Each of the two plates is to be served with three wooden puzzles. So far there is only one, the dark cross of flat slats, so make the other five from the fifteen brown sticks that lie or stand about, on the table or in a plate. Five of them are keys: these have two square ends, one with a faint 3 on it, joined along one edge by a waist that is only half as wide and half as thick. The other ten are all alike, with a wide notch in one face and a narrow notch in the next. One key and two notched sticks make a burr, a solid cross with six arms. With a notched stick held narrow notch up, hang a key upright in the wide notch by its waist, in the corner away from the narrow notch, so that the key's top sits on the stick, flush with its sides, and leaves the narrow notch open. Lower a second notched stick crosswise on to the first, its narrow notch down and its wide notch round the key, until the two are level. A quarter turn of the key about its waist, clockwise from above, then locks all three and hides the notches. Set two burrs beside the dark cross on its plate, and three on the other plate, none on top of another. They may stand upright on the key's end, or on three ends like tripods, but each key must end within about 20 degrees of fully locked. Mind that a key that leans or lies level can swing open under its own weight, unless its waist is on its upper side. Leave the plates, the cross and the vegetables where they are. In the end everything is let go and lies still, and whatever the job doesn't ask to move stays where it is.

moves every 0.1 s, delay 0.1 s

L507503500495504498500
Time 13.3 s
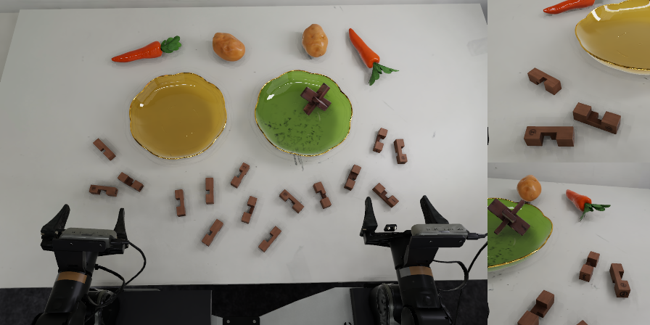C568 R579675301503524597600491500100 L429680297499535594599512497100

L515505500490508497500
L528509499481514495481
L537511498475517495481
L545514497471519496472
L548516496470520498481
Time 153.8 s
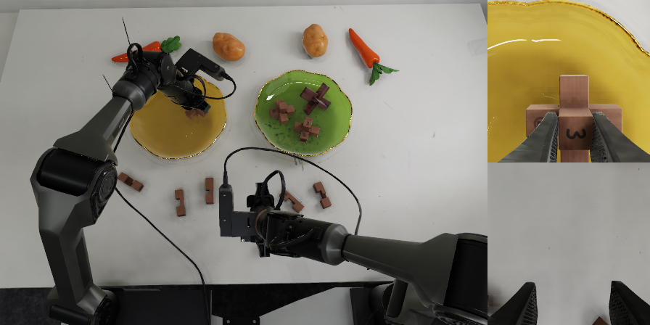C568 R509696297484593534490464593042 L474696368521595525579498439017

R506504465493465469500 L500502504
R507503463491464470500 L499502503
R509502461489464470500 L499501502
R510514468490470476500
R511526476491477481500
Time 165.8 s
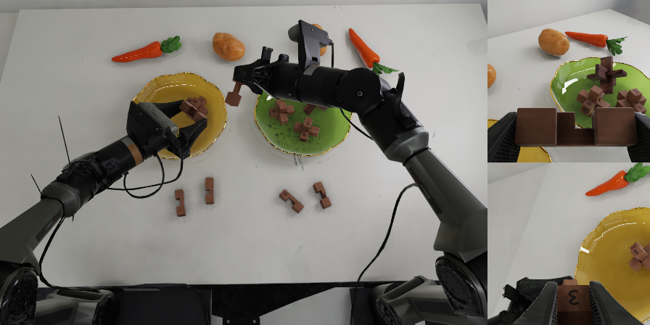C568 R502633349427546550564570530018 L482660343572523565569486429061

R505476521497519525490 L558448522511509482490
R506495513500511516490 L549457517509508484490
R506507507501505508490 L540466512507507487490
R505503503502502503490 L523483507503504492490
R503496501503500502490 L511495505501502497490
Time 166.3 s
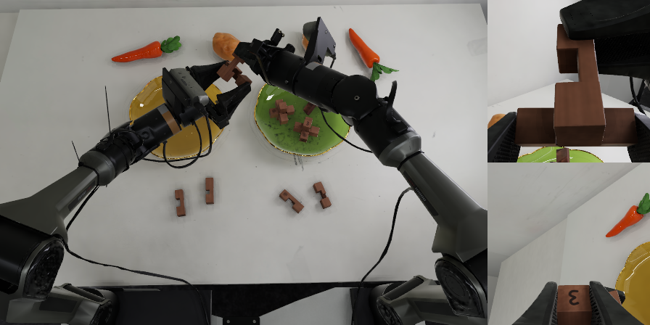C568 R504631356430532564551585513018 L503641350582497557556483419061

R501492500503500502490 L503502503
R500491500503500501490 L501504503
R500491499 L501505502
R500491499 L501505502
R500492499 L501504502
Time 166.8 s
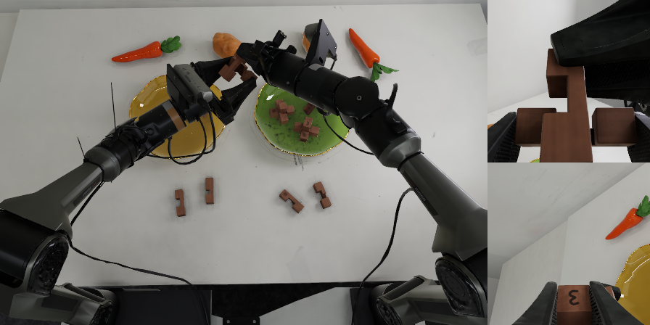C568 R504632356430531564550585513018 L504640351582495557555482418061

R500492499 L501502501
R500493499
R500493499
R500494499
R500496499
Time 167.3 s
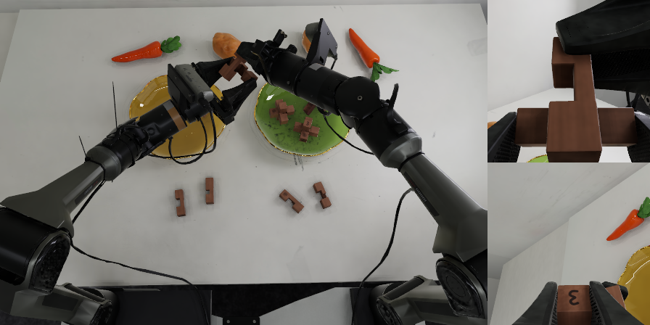C568 R504631356430531564550585514018 L505640352582495557555482418061

hold
hold
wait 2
R501505504
R503511507501498500490
R504513507
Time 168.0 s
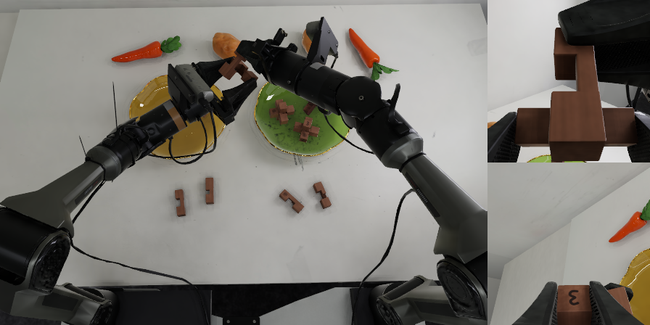C568 R505629356430529565550585516018 L505640352582495557555482418061

R503519506
R498522501496499499490
R494522498496499499490
R492524496495499499490
R490526494495498500490
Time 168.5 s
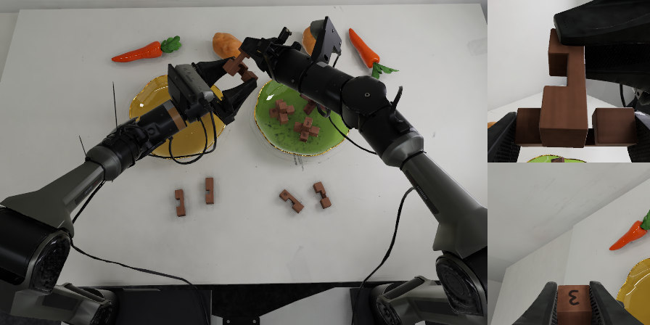C568 R506631358430527566549585518018 L505640352582495557555482418061

R490521496499497495490
R492514498503497491490
R495509498505497488490
R497505499507497487490
R500501498508498487490
